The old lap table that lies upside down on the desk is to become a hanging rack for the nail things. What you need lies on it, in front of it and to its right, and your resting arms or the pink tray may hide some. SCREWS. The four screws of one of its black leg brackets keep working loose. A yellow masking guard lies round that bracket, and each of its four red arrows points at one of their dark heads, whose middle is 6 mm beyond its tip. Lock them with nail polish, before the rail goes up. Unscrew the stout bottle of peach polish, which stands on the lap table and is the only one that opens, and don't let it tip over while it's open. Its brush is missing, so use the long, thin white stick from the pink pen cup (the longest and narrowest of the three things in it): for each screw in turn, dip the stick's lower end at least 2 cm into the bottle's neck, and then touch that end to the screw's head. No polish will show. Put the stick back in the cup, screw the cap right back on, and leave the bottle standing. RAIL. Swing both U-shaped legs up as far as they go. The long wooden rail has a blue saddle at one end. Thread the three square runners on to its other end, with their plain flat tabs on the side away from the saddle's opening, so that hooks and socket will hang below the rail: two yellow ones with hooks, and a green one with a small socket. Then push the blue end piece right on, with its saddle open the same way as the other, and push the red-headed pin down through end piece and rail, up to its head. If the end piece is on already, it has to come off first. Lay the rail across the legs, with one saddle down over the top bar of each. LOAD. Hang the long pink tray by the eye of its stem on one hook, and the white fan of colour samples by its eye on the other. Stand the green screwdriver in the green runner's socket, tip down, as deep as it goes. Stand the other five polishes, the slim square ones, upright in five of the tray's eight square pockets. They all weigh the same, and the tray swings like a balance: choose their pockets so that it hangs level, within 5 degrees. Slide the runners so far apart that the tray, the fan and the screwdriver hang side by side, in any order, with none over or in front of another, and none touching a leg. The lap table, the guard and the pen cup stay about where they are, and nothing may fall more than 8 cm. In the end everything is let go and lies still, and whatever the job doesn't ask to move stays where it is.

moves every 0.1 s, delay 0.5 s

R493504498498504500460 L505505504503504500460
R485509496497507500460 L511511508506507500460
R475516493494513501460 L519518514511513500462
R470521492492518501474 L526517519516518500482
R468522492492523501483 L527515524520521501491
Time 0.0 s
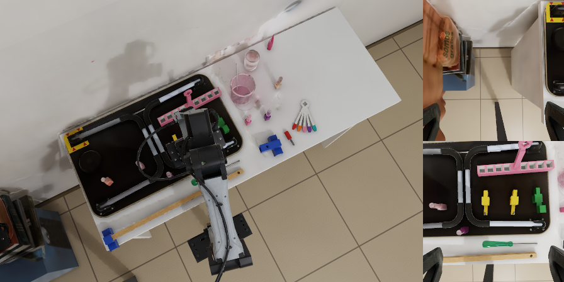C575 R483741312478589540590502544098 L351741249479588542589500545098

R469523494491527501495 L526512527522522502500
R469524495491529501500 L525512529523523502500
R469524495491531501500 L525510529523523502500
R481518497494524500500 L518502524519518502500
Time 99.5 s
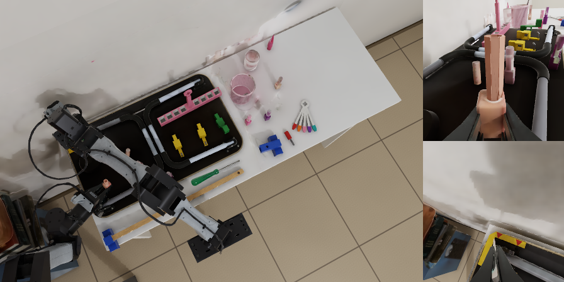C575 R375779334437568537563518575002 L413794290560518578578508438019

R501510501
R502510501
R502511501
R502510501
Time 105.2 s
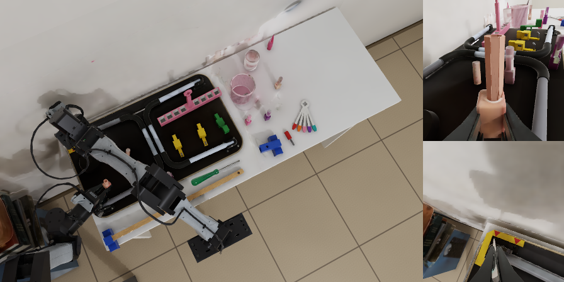C575 R376781334438569536564518575002 L413794290560518578578508438019

R500504500
R500504500
R500504500
R500503500
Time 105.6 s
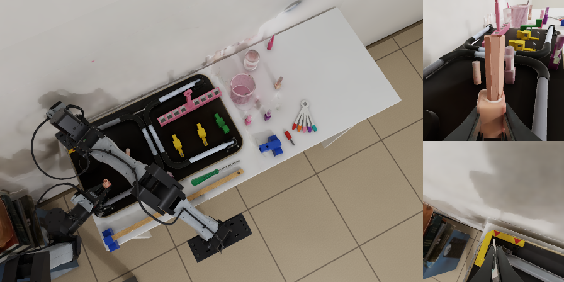C575 R376782334437569536564518575002 L413794290560518578578508438019

R500503500
R500504499
R501504500
R501504500
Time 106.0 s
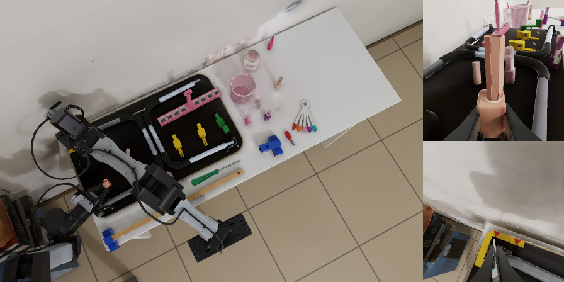C575 R376782334437568537564518575002 L413794290560518578578508438019

R501504500
R500503499
R501493499
R501482499
R501471499
R501461499
R507456494
R515459489499499498499
R526465479498498497499
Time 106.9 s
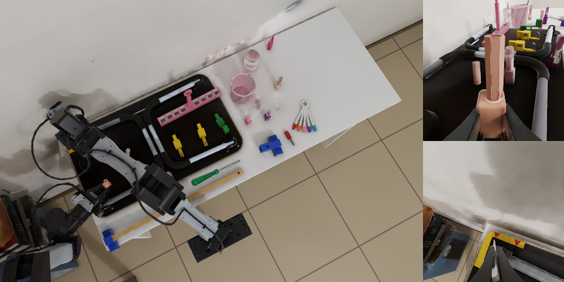C575 R376782335437568537563518575002 L413794290560518578578508438019

R533457472499497498499
R536445467501496500499
R536443466502496502499
R535450465501495501499
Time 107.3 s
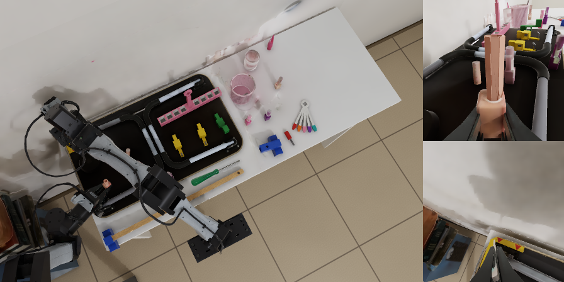C575 R376775334438570536564518575002 L413794290560518578578508438019

R535461463500495500499
R526471470500495499499
R526472468499495499499
R528470466499494499499
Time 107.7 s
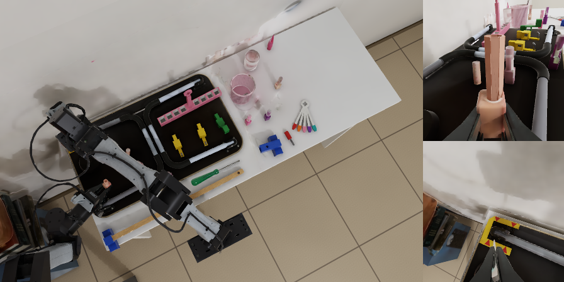C575 R386766327439572535563517576002 L413794290560518578578508438019

R534468461499494499499
R527468468500495500499
R527467468500495500499
R528471467500495500499
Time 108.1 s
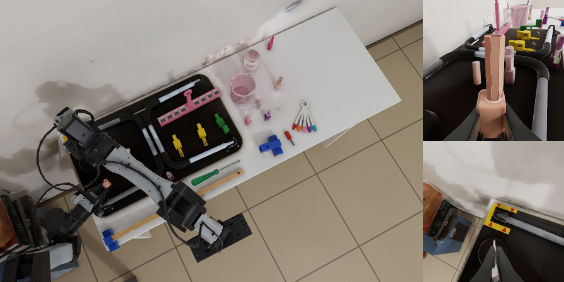C575 R394761319440573532562517577002 L413794290560518578578508438019

R531476465499495498499
R534472462499495499499
R534469463499495499499
R529475469499496499499
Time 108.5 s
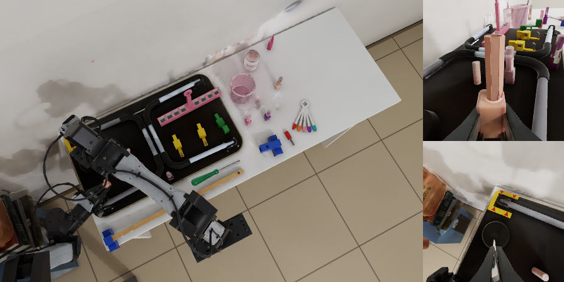C575 R401755313440574530560516579002 L413794290560518578578508438019

R528478471499496499499
R526483472499497499499
R524485474499497499499
R522482476
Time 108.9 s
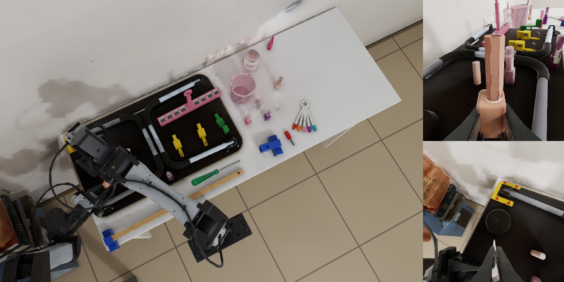C575 R410750304440575528557516580002 L413794290560518578578508438019

R520482479
R518484482
R514490485
R510494488
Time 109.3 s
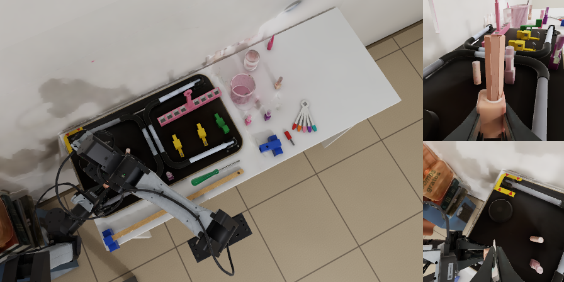C575 R415747298441576526556516581002 L413794290560518578578508438019

R508498490
R506496491
R504493493501499503499
R503488494502499504499
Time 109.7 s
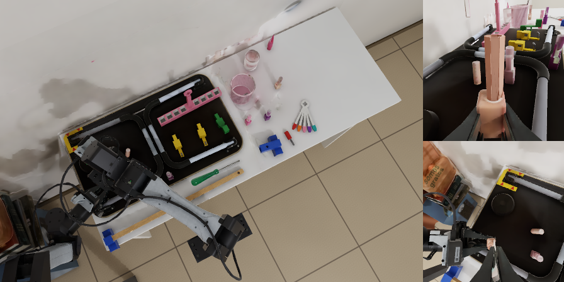C575 R418746295441576526555516582002 L413794290560518578578508438019

R503484494502499504499
R503482494502499505499
R504482494502499505499
R504482494502499504499
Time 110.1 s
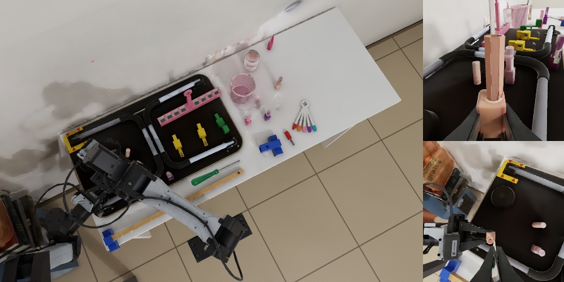C575 R419751294443579524555515582002 L413794290560518578578508438019

R504483494502499504499
R503485494501499503499
R502489496
R500494496
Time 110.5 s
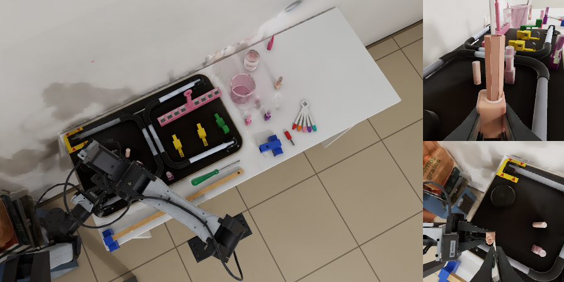C575 R418751294443579524555515582002 L413794290560518578578508438019

R500497498
hold
hold
hold
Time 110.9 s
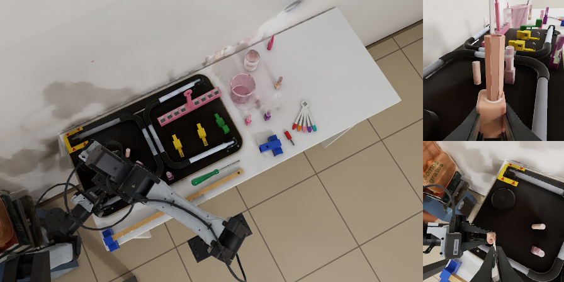C575 R419748293440576525554516582002 L413794290560518578578508438019

hold
hold
hold
R499502500
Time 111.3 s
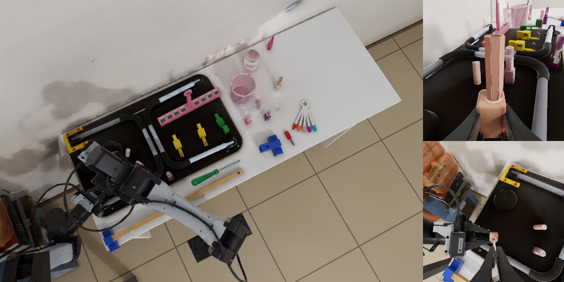C575 R419747293440576524554516583002 L413794290560518578578508438019

R499504500
R498506500
R498508500
R498509500
R498511500
R498510500
R497509500
R498507501
R499505501
